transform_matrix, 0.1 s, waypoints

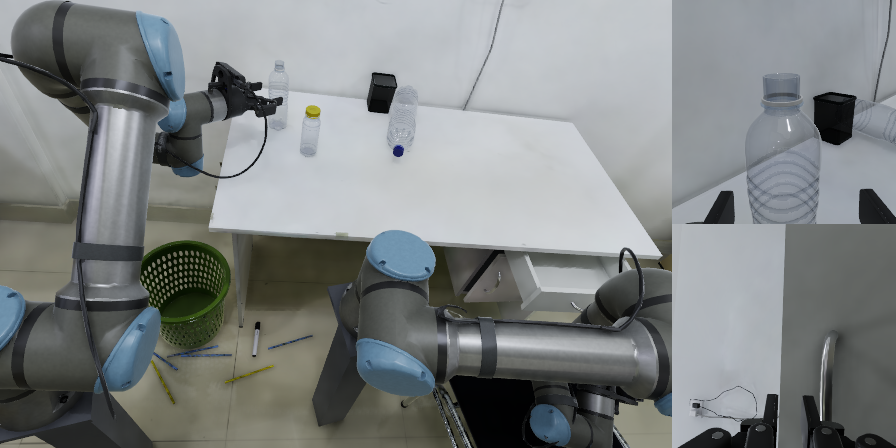R -121 -888 669, 78 -48 39, 39 -9 -91, 18. L 630 -200 850, 50 -85 -16, -87 -50 -1, 81. Camera -332 0 1478, 58 -29 -76, -28 -95 15
right matrix: -0.478 0.394 0.785 -0.121 -0.870 -0.093 -0.484 -0.888 -0.118 -0.914 0.388 0.669; gripper: 0.018
left matrix: 0.078 -0.865 0.496 0.630 -0.144 -0.502 -0.853 -0.200 0.987 -0.005 -0.164 0.850; gripper: 0.081

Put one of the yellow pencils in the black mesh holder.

right matrix: -0.479 0.395 0.784 -0.120 -0.871 -0.101 -0.481 -0.888 -0.111 -0.913 0.392 0.669
left matrix: 0.078 -0.868 0.491 0.620 -0.141 -0.497 -0.856 -0.185 0.987 -0.002 -0.162 0.854; gripper: 0.080
